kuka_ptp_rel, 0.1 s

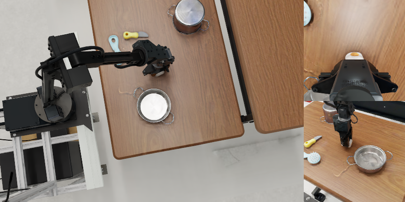R joints 11 18 25 1 44 -95, 305 62 27, 1 0 -100, 96 28 1, 27. Camera 245 -146 895, 3 13 -99, 98 -19 0

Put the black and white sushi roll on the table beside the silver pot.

PTP_REL {A1 -0.10, A2 -0.41, A3 -0.69, A4 -0.01, A5 1.34, A6 -0.07}
GRIP(0.0)
